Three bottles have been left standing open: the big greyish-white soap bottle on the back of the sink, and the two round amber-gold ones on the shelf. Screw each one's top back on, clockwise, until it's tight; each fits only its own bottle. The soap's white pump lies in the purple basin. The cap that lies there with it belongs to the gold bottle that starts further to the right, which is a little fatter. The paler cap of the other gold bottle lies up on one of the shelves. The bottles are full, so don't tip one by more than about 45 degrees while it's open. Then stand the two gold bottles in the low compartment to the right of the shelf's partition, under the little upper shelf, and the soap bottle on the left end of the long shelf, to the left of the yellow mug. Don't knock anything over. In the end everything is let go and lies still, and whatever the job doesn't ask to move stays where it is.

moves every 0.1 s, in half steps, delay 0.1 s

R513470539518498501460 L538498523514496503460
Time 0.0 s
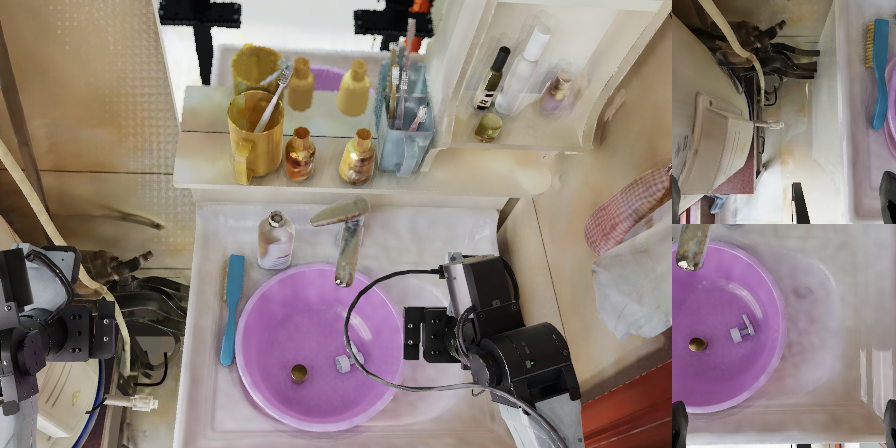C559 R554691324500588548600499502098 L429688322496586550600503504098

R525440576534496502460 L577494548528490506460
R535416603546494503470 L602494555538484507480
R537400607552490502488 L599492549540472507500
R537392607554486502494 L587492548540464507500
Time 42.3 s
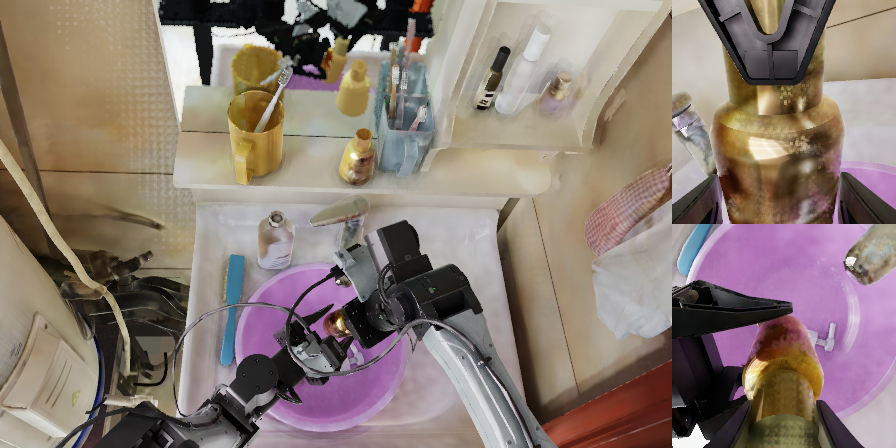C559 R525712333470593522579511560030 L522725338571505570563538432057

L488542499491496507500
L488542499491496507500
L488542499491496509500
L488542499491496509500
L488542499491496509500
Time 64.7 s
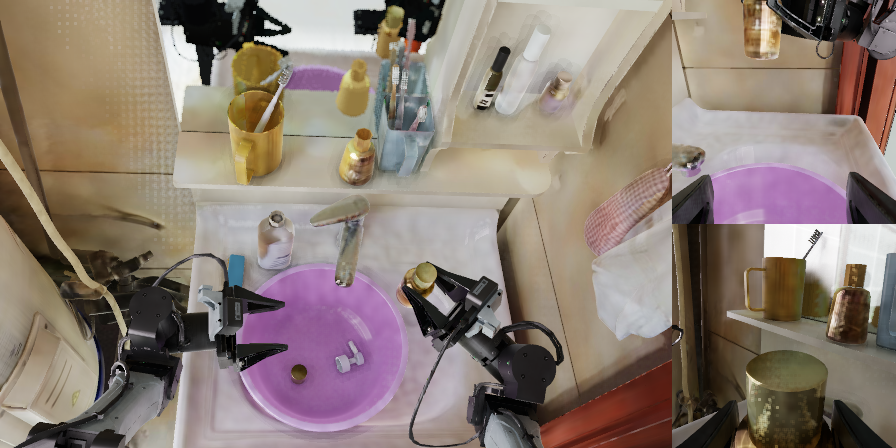C559 R551689345434478572574495567046 L499717329599510511513479403056

R679446575519594519490 L504506502539498577492
R687444577519596517490 L510494525568506585500
R673438574521588514490 L508520529554506592500
R656438567521580512490 L502540528535500597500
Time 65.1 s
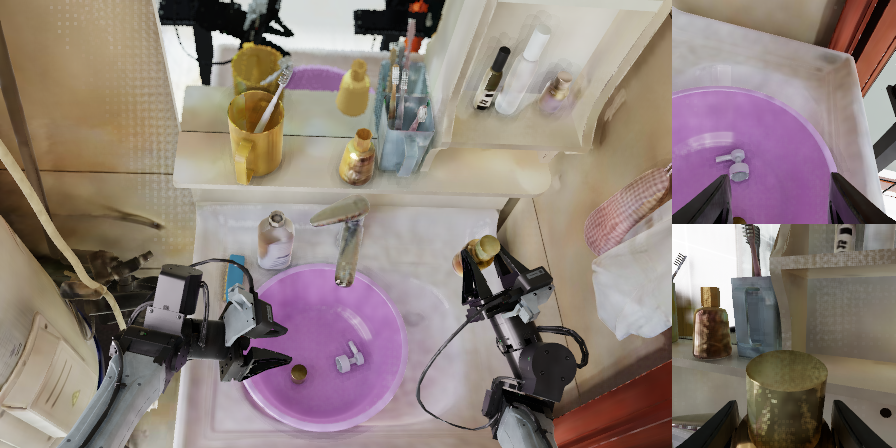C559 R574685357471470591595500530046 L502721325587549509518486403048

R614450558516560507490 L498544530523494598500
R583458552514544503490 L494554532513490599500
R553464538512528501490 L490558531507486599500
R536472531508518499490 L487556535505484599500
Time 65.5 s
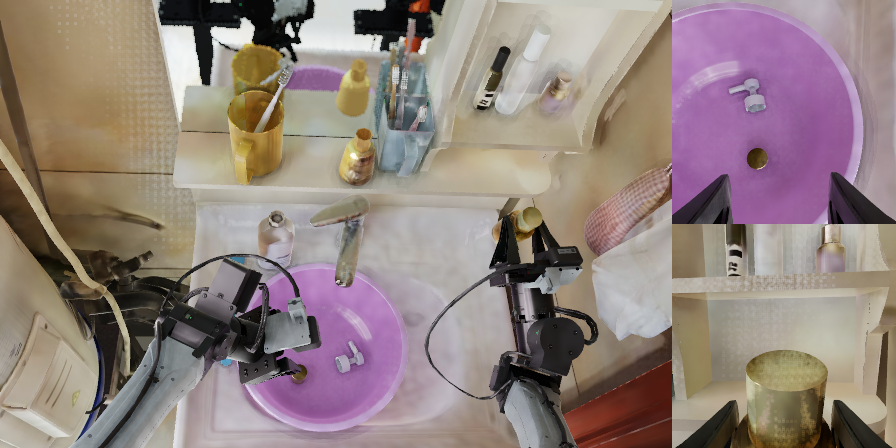C559 R586682365492467594600502509046 L504727323557582509518498402048

R525472518508512499490 L489564541502484586500
R517468511510510497490 L495574548501484576500
R514472507508508499490 L498598550494486558500
R512474505508508499490 L506614551491490541500
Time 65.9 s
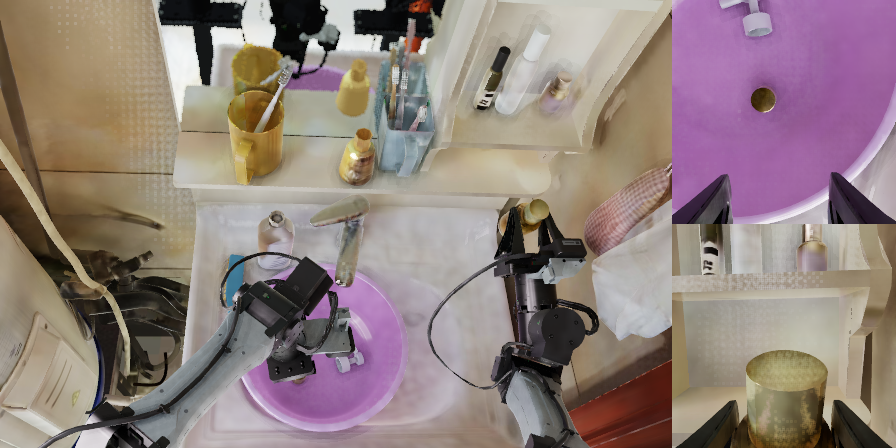C559 R588682368496466594600502505046 L505740326515599505520502402048

R512472505508506497490 L503614540490492525500
R510472505508506497490 L504606528493494516500
R510472505508506497490 L505580520499496508500
R510472503508506497490 L501564510
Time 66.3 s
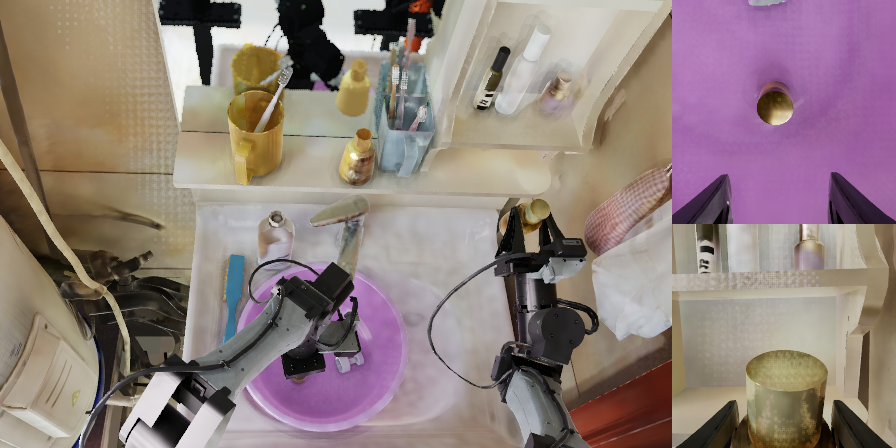C559 R589682368496466594600502505046 L506758331500600499523499403048

R510472505508506497490 L496552500
R510472505508506499490 L492546493496498504500
R510472503508506499490 L492538493496500504500
R508472503508504499490 L492530495496500504500
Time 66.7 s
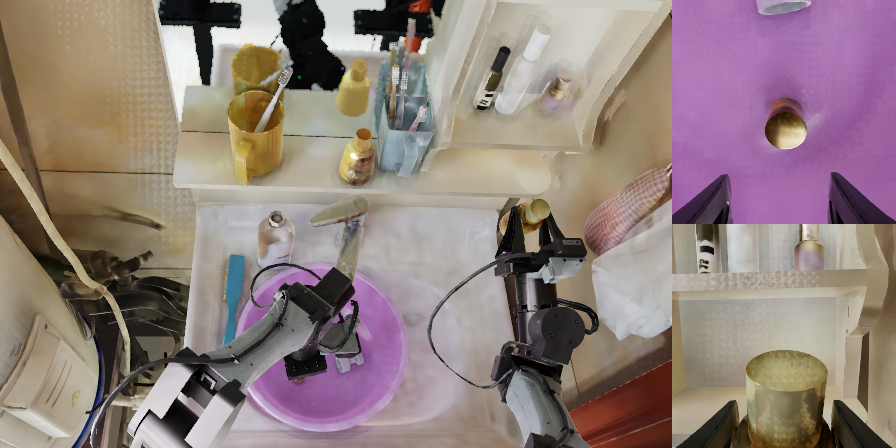C559 R589682368496466594600502505046 L507764332501600501523501403048

R508472503508504499490 L494524496496500504500
R508472503508504499490 L494522496496500504500
R508472503508504497490 L494520496496498504500
R508472503508504497490 L494520496
R508472503508504497490 L494520496
R508472503508504499490 L494520496
R508472503508504499490 L494520496
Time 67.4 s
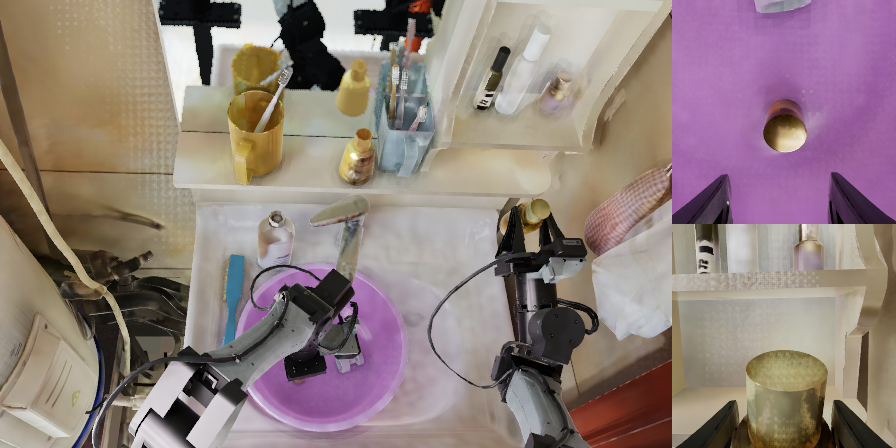C559 R589681368497466594600502504046 L507765332500600501523501403048

R508478503506504498490 L494520496
R508482503506504498490 L494516498
R508482503506504498490 L496508498
R508482503506504498490
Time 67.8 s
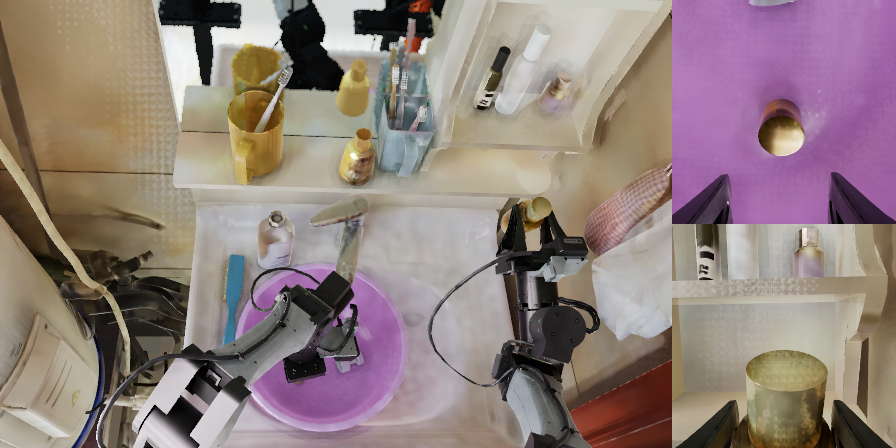C559 R589681368496466594600502504046 L506767332499600499524499403048

R508480501506504498490
R506480500506504498490
R506484500504504498490
R506488500
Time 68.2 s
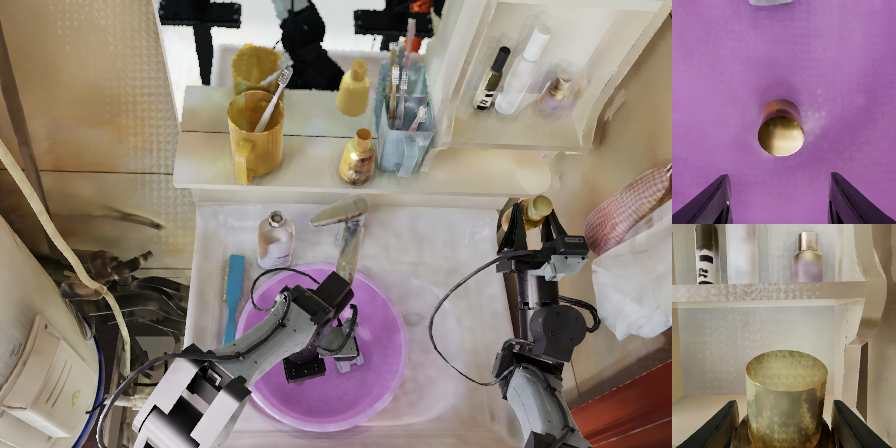C559 R589680369497465594600502504046 L506767332499600499524499403048

R506488500
R506488500
R506486500
R506488500
R504490500
R504494500
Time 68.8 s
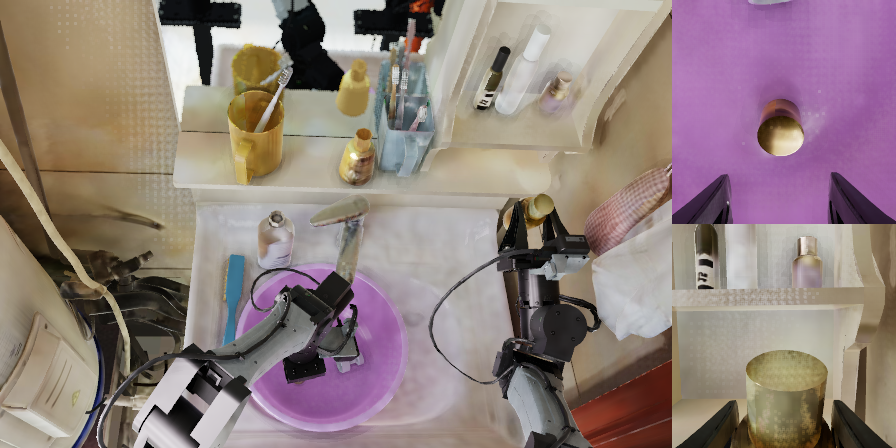C559 R589679369497464593600501504046 L506767332499600499524499403048

R504494500
R504494500
R504494500
R504494500
R504496500
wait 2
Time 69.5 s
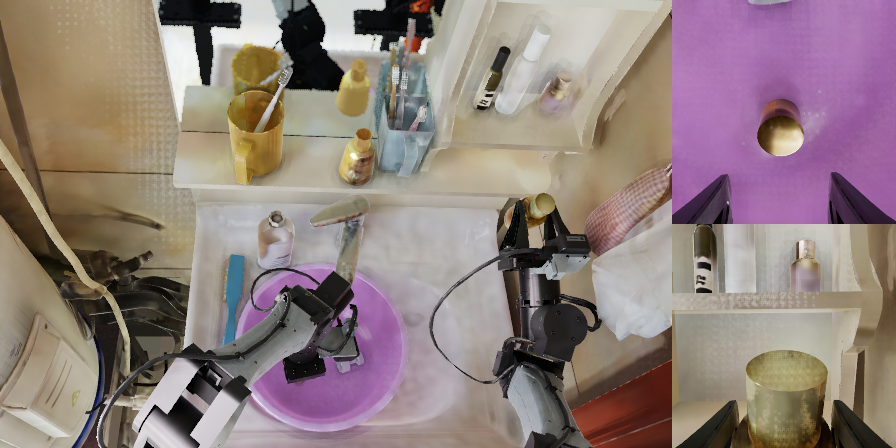C559 R590679369498463593600501503046 L506767332499600499524499403048

hold
R501492516502502498490 L500516500
R500486530506502496490 L502534500500500502500
R499482542506502494490 L502546498
R495486546506502494490 L500552494496500506500
R493486544504502494490 L500550494
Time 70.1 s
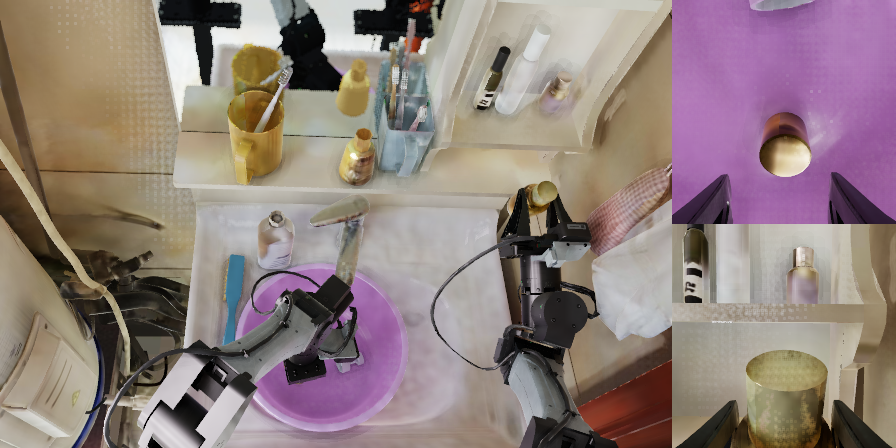C559 R590676374498461592600499502046 L507772332499600499524500403048

R493488542504502494490 L502546494
R493494536498502496490 L502538494
R494504532492502497490 L501530492
R494508530486500497490 L502518494
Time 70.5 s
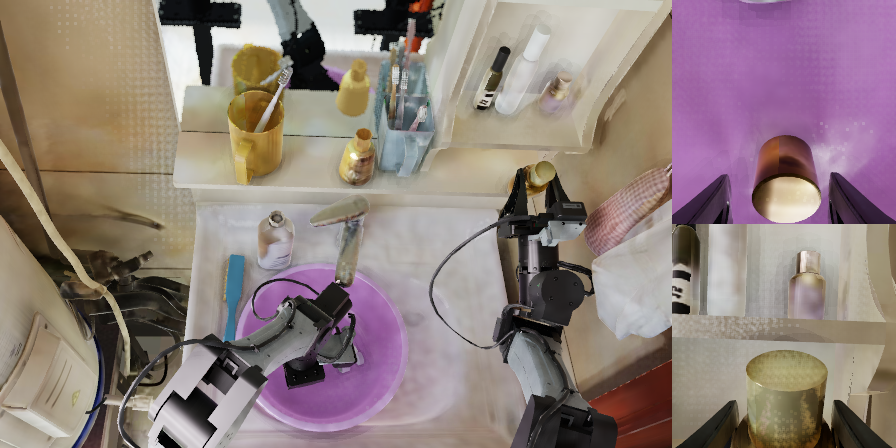C559 R590674381498460591600496500046 L506780332498600498525499403048

R494508530484500497490 L502512494
R494504532482498499490 L504506496
R492500533482498499490 L504504496
R489496535482498499490 L504504496
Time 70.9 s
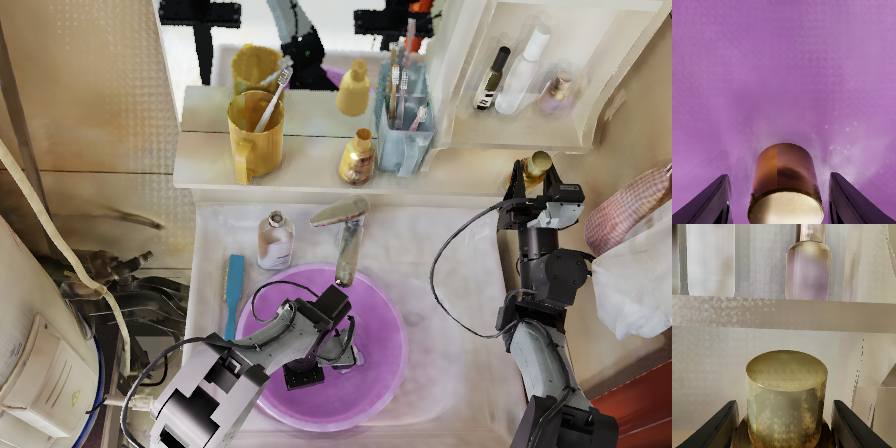C559 R591676387499472596600496500046 L506781332498600498525499403048

R489494537482498497490 L504504496
R489496537482498497490 L504502496
R492496533484498497490 L504502496
R492498524490498497490 L504500496
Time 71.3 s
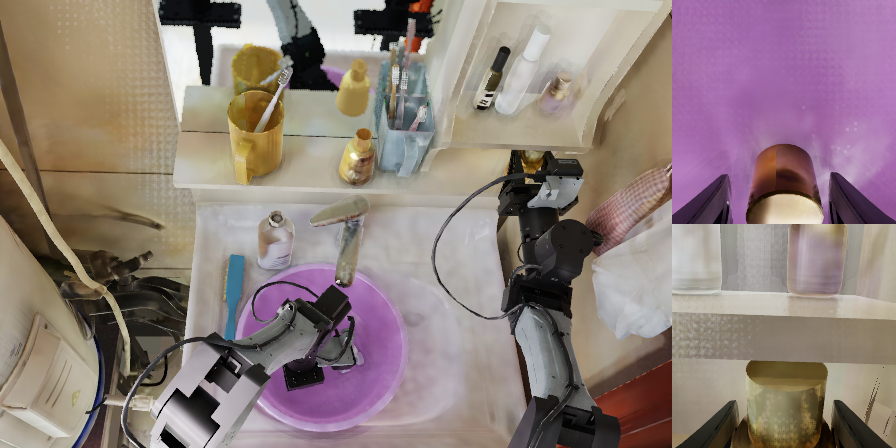C559 R590676392498482598600496501046 L506782332498600498525499403048

R493502520492498497490 L504500498
R491508517492498499490 L504500496
R491510515492498499490 L504500498
R491512513494498500490 L504502496
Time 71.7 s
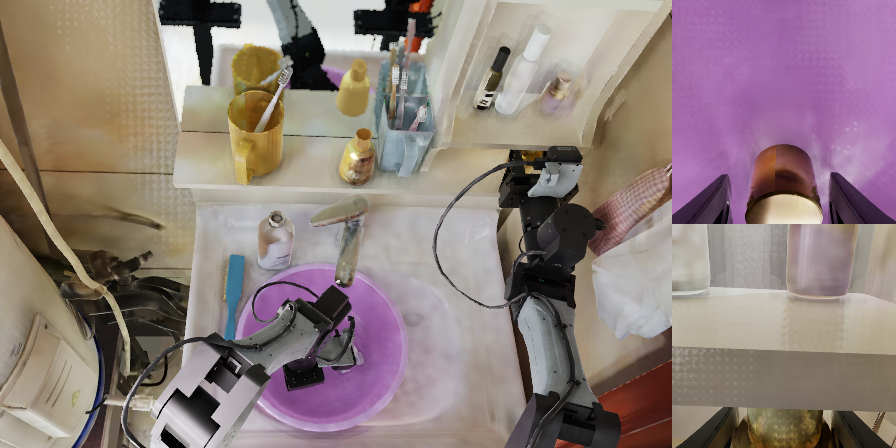C559 R590676395498487599600495501046 L506782332498600498525499403048

R491514511494498500490 L504500498
R491514509 L504500498
R489512507 L504500498
R490512505 L504500498
